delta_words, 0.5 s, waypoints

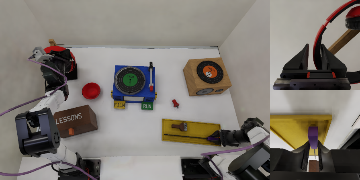R 431 861 99, -18 98 1, -9 -1 -100, 18. L -347 664 507, -18 1 98, -75 65 -15, 27. Camera 887, 2 91 41, 100 -2 0

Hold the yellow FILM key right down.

R right 10 up 73 away 54 tipaway 0 close 18 L right 7 near 33 tipaway 0 open 1
